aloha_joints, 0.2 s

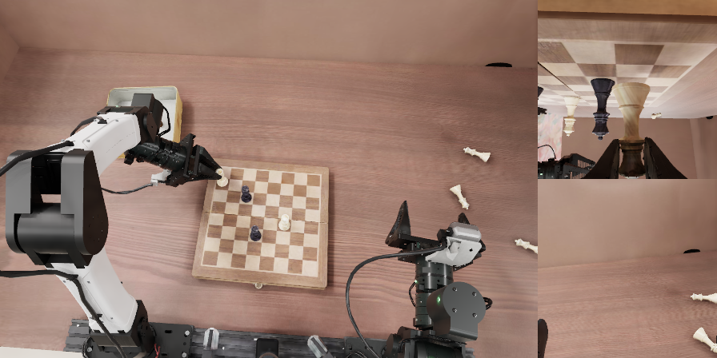R joints -8 0 1 -2 -3 3, 245 -281 188, 99 -12 -4, -12 -99 -7, 96. L joints 2 112 73 -54 52 -87, 346 135 90, 1 -78 -62, 100 2 -1, 16. Camera 2 -6 809, 42 3 -90, 7 -100 0
[0.030, 1.953, 1.268, -0.934, 0.904, -1.523, 0.17, -0.145, 0.005, 0.013, -0.040, -0.050, 0.047, 1.00]

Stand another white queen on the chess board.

[0.034, 1.965, 1.243, -0.885, 0.896, -1.519, 0.01, -0.145, 0.005, 0.013, -0.040, -0.050, 0.047, 1.00]
